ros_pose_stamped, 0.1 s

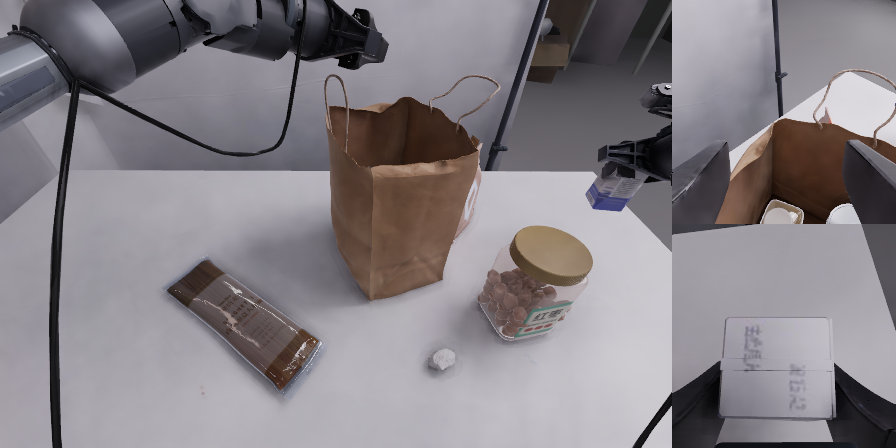R 472 -457 172, 63 -9 -77, -18 -98 -2, 50. L 455 -11 371, 66 -65 -39, -70 -71 -1, 61. Camera 10 0 479, 74 3 -67, 3 -100 -2
right_pose: {position: {x: 0.4725, y: -0.4574, z: 0.1718}, orientation: {x: 0.937, y: -0.087, z: 0.339, w: 0.018}}
right_gripper: {position: 0.0501}
left_pose: {position: {x: 0.4549, y: -0.0110, z: 0.3711}, orientation: {x: 0.770, y: -0.318, z: 0.513, w: 0.207}}
left_gripper: {position: 0.0612}

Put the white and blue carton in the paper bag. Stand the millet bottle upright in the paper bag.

right_pose: {position: {x: 0.4689, y: -0.4301, z: 0.2089}, orientation: {x: 0.930, y: -0.083, z: 0.358, w: 0.005}}
right_gripper: {position: 0.0081}
left_pose: {position: {x: 0.4308, y: 0.0259, z: 0.3901}, orientation: {x: 0.772, y: -0.297, z: 0.527, w: 0.195}}
left_gripper: {position: 0.0622}
